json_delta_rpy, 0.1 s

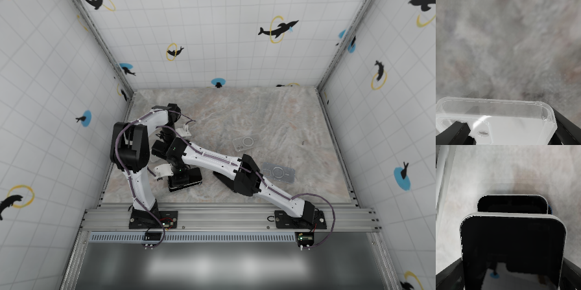R 163 208 58, -13 22 -97, 95 30 -6, 71. L 346 266 20, -7 13 -99, -86 -52 0, 52. Camera -120 2 852, 49 3 -87, 0 -100 -4

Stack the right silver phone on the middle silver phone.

{"right": {"grip": 0.59}, "left": {"grip": 0.12}}
